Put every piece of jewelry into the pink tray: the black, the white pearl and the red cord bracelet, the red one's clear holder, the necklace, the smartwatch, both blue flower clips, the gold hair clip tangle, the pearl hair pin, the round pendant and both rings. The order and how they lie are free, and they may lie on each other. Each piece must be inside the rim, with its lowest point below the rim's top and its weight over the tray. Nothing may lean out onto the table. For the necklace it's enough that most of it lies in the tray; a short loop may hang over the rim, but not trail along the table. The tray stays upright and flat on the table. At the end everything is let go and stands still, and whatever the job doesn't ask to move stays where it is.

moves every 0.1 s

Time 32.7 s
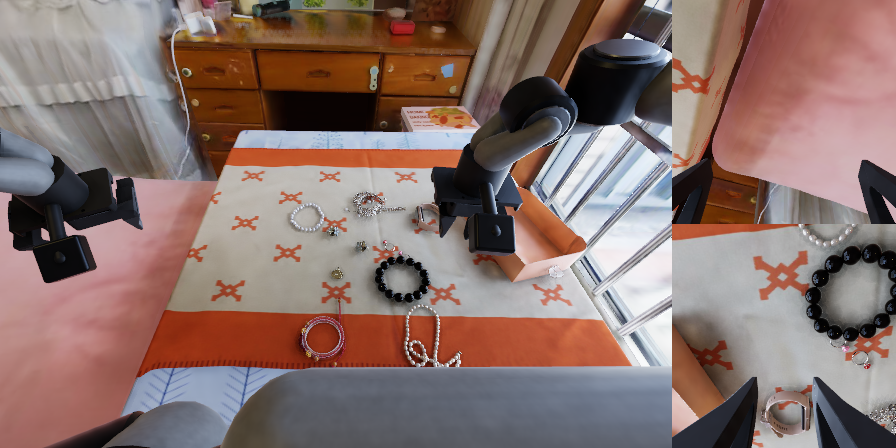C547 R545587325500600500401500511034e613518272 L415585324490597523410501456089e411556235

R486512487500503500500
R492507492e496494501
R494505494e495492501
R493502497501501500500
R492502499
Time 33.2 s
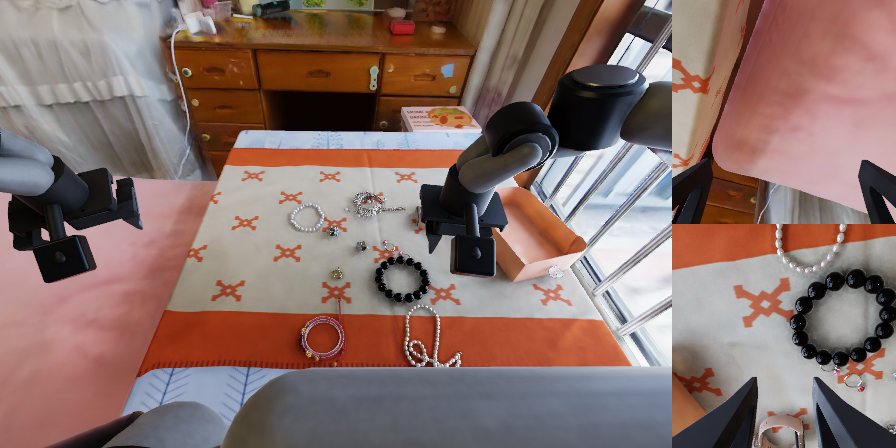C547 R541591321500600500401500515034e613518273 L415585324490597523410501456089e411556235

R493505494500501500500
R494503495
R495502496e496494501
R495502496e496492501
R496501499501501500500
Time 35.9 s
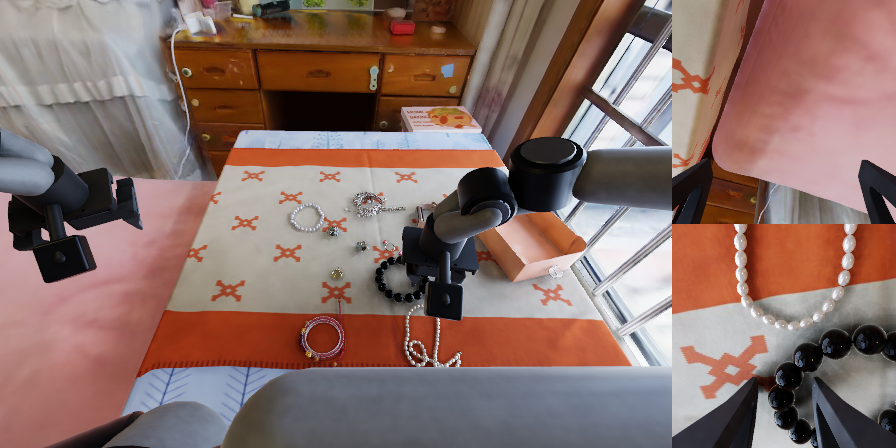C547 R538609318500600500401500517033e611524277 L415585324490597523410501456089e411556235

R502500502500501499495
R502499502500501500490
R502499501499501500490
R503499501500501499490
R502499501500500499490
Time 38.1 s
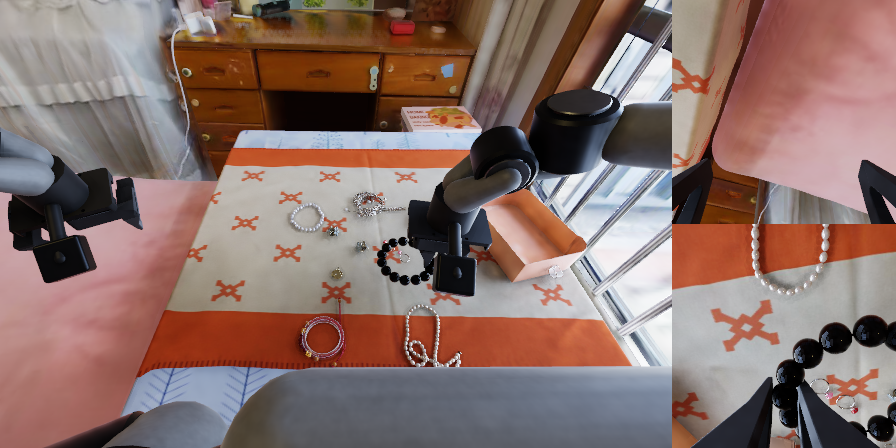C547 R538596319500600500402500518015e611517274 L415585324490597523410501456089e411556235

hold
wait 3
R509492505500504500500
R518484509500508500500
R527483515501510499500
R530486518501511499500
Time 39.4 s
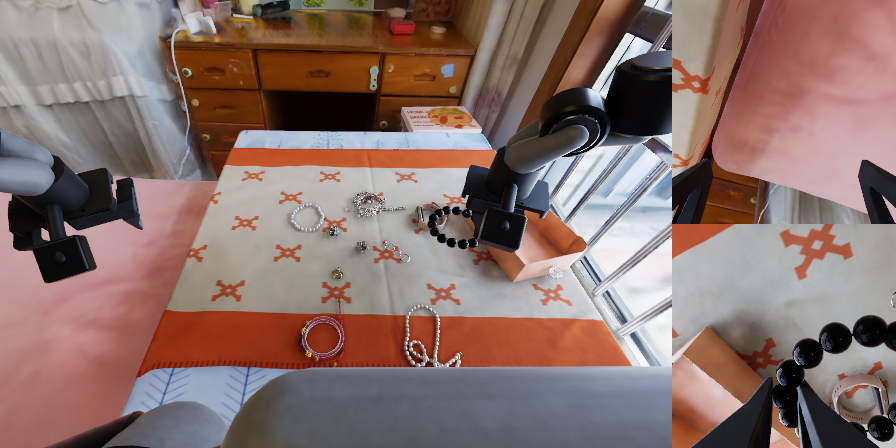C547 R560589329502600500410502543015e614511264 L415585324490597523410501456089e411556235

R530499518501511501500
R530500517500511501500
R530500517500511501500
R530500517501511501500
R530500517501511501500
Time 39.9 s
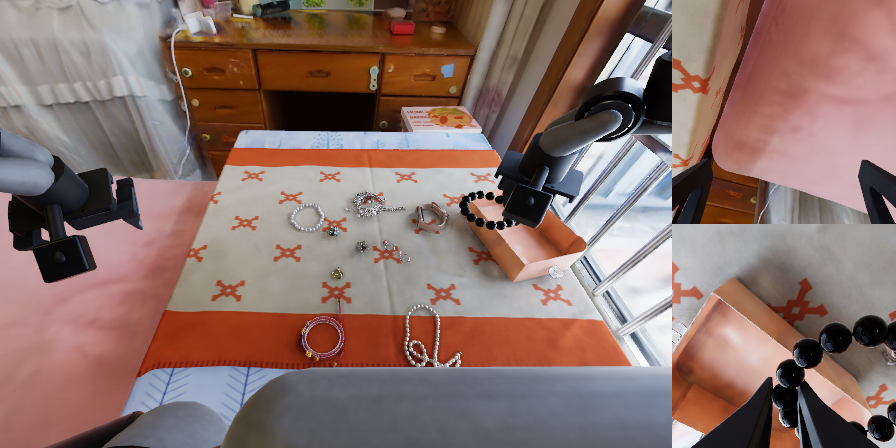C547 R574589337501600499419501559015e615511263 L415585324490597523410501456089e411556235

R530500517501511501500
R530500517500510501500
R528503516500508501500
R526506515501507500500
R516518509500503500500
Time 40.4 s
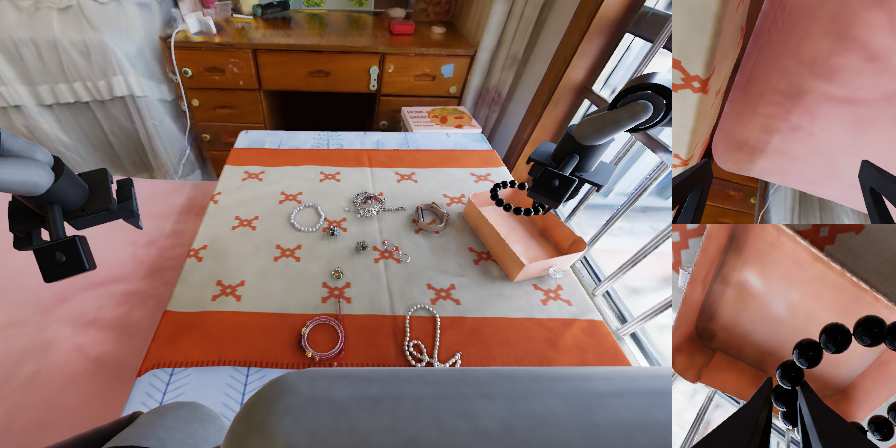C547 R589591344501600499429501570015e615513264 L415585324490597523410501456089e411556235

R506525506
R500520504
R499517503
R500516503
R499516503
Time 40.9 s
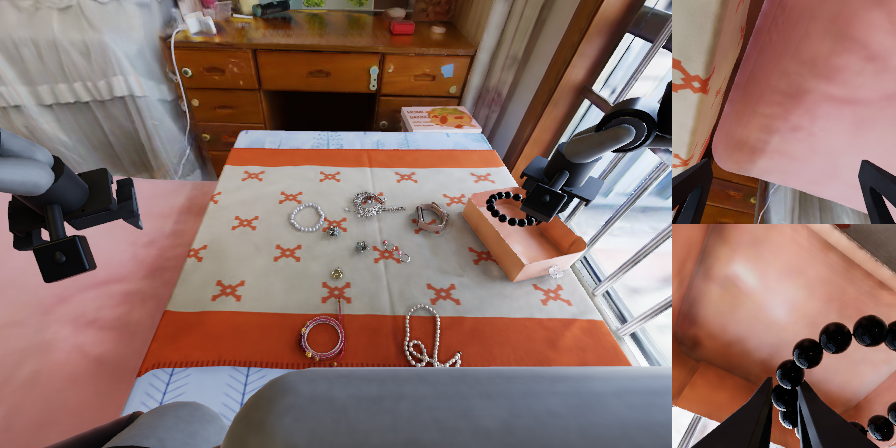C547 R590599345500600499428501570015e615516266 L415585324490597523410501456089e411556235

R499516501
R500513501
R500510502
R500508502
R499508502
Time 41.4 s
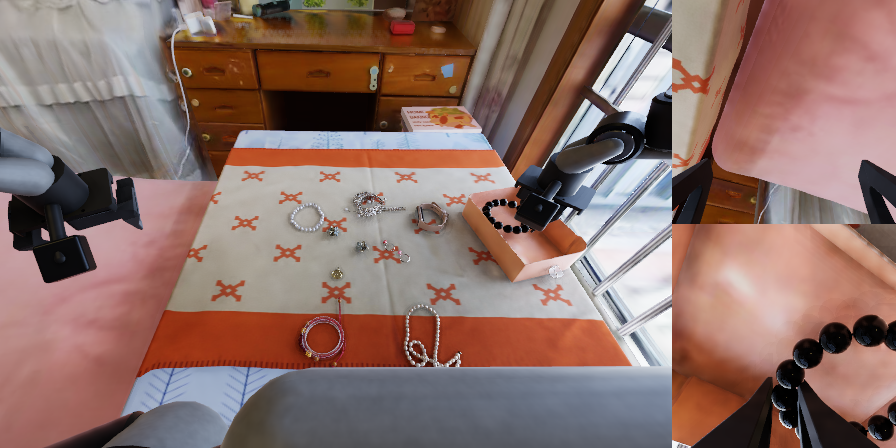C547 R590603345500600499428501570015e616518268 L415585324490597523410501456089e411556235

R500509501e503507501
R500509502e503507501
R499508501
R502506500
R502503501501501500514
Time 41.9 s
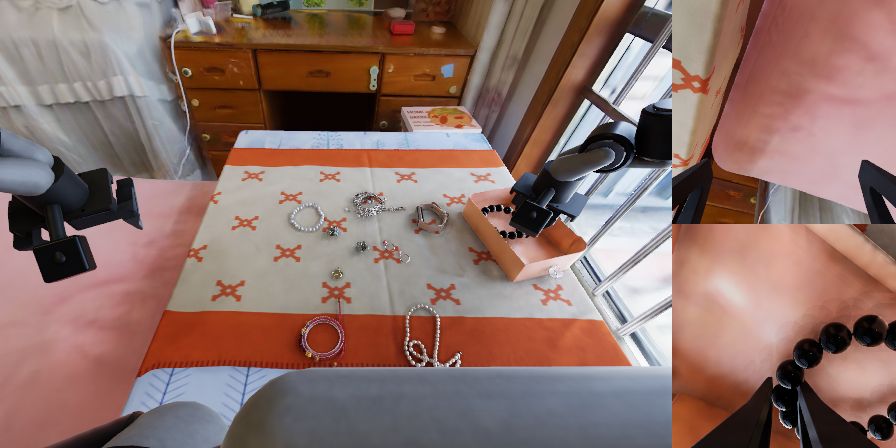C547 R589606345500600499428501570016e616521268 L415585324490597523410501456089e411556235

R501502501501501500511
R501501502501501500507
hold
hold
hold
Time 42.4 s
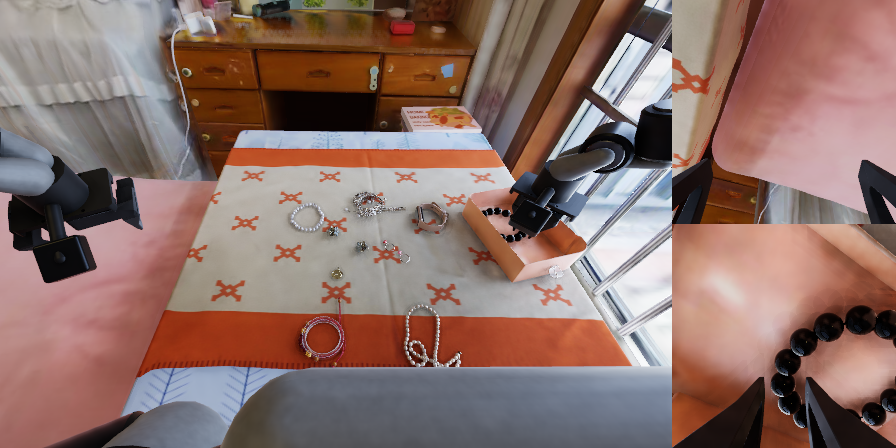C547 R589606345499600499429500570025e616521268 L415585324490597523410501456089e411556235

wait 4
R500490500
R500480500
R500469500
R500462499
R490465498500492500500
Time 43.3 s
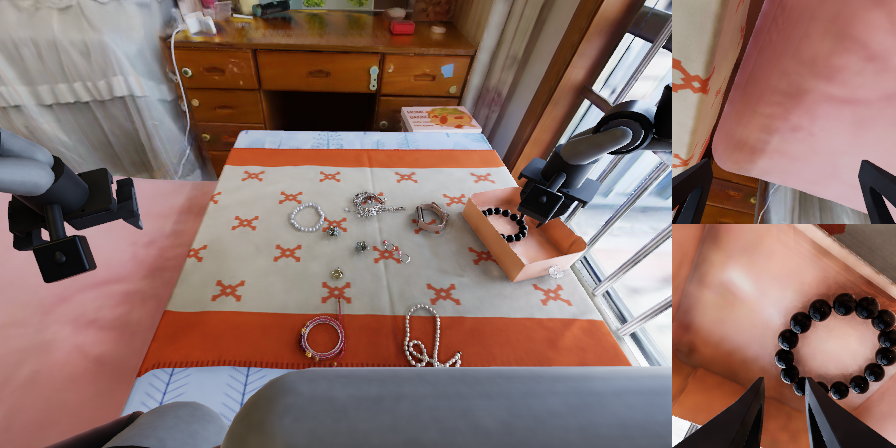C547 R589597345499600500428500569025e616517266 L415585324490597523410501456089e411556235

R481471497501485499500
R470485495500481500500
R466493495500480500500
R463497495500480499500
R463499494500480499500
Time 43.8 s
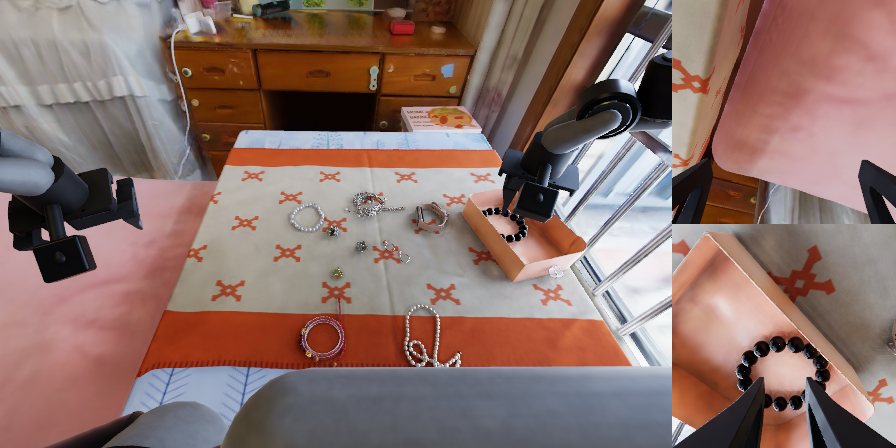C547 R575592342499600500411499545025e615517269 L415585324490597523410501456089e411556235

R464500494500479499500
R465500495500479499500
R463500495500479500500
R463499495500479500500e494514519
R464499495500480500500e493514519
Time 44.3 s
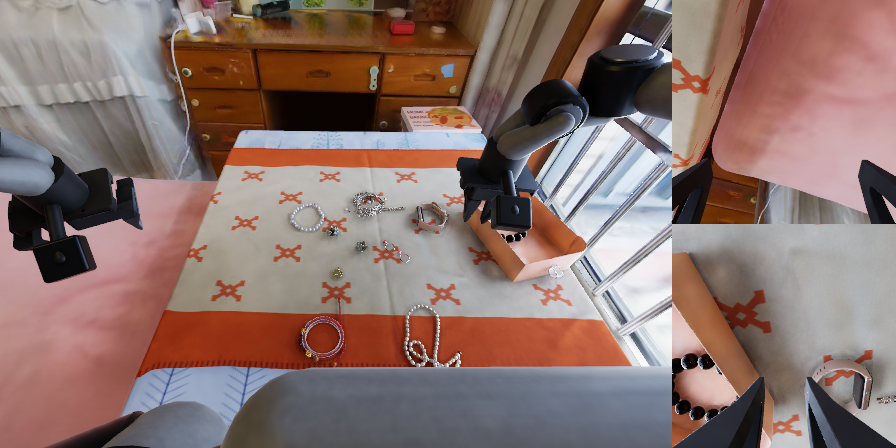C547 R558592340499600500401499512025e612521277 L415585324490597523410501456089e411556235

R464501493500480500500
R464503493500479499500
R464501493500479499500
R477501496500487499500
R482501497500489499500
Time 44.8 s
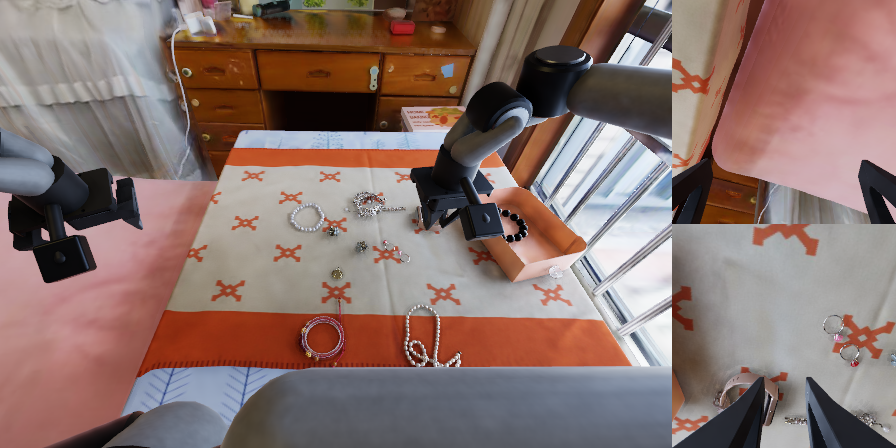C547 R542593336499600500402499482025e607526286 L415585324490597523410501456089e411556235

R484502498500489499500
R479501497500488499500
R486501497500492499500e489495509
R491501498500493499500e491492507
R491498501501493500500
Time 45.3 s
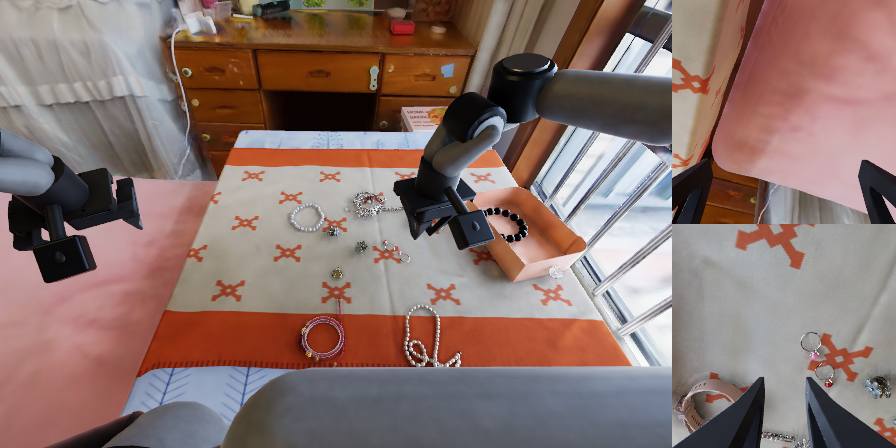C547 R536595334501600498405500468025e602527290 L415585324490597523410501456089e411556235

R487495502502494500500
R488497500501495500500
R492498500501495500500
R495498501500496500500
R495499501500496500500e494495504
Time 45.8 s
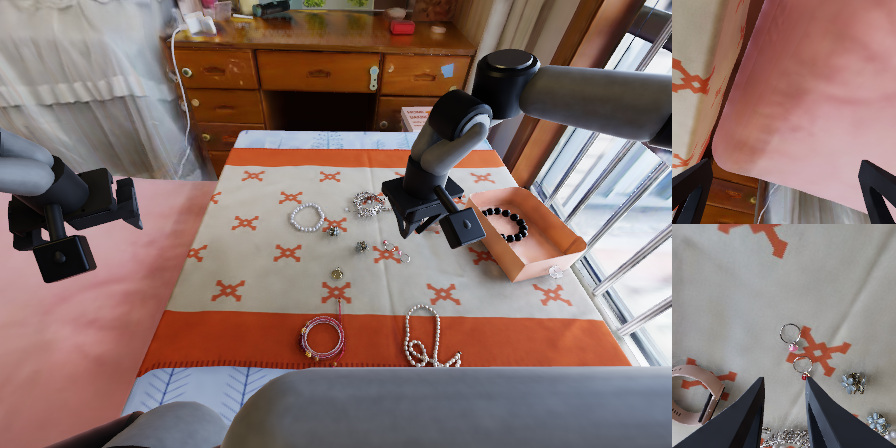C547 R532595334500600499408500461025e600527292 L415585324490597523410501456089e411556235

R494499500500497500500e494494504
R493498499501496500500
R495497500
R497498500
R498498500
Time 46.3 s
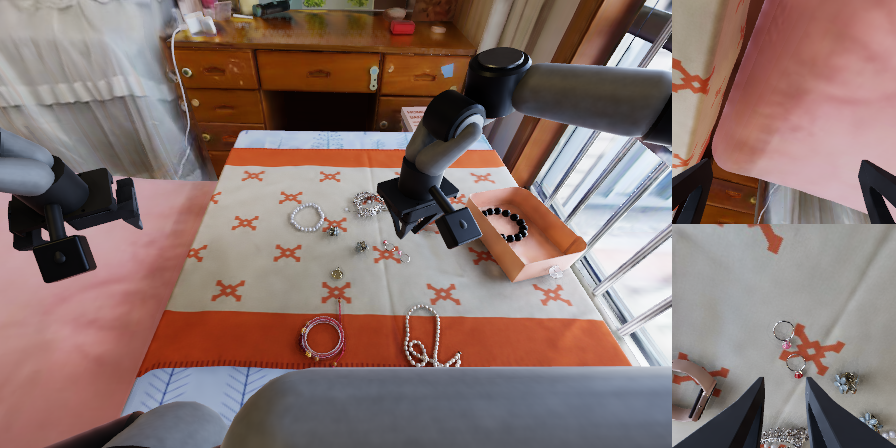C547 R530595334500600500409500458025e598527293 L415585324490597523410501456089e411556235

R499498500
R499498500
R499498500
R499498500
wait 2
R499510501
R499522502
R498529502
R499530501
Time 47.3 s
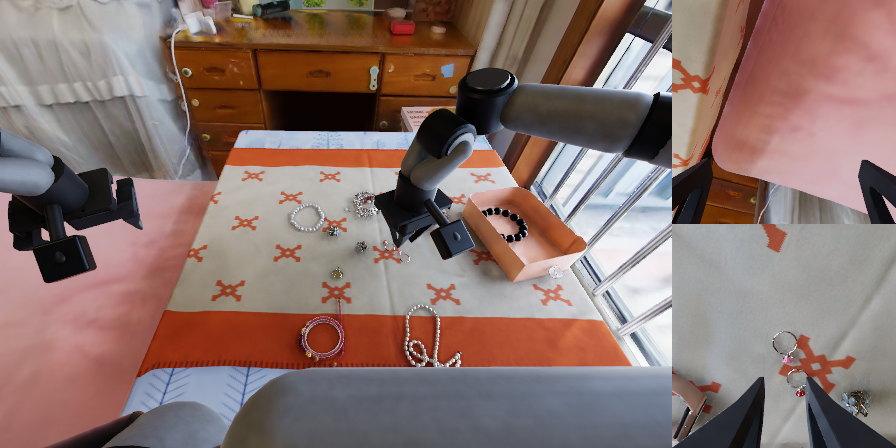C547 R530602335501600501410501456025e598531294 L415585324490597523410501456089e411556235

R498522501
R499517501
R499510501
R499505502
R499501502
